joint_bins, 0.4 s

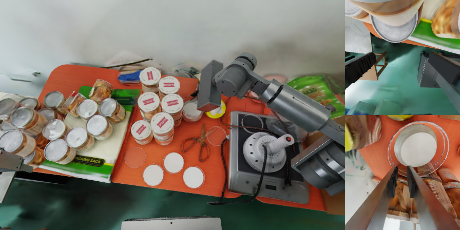R joints 160 -83 20 43 64 -70 -31, 674 -108 114, 19 35 -92, -97 18 -13, 16. L joints 57 73 -87 -107 -14 142 -22, 405 537 119, -2 0 -100, 1 -100 0, 96. Camera 289 2 781, 42 -3 -91, -4 -100 1

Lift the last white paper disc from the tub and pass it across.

121 122 126 110 129 143 117 39 128 128 128 128 128 128 128 255
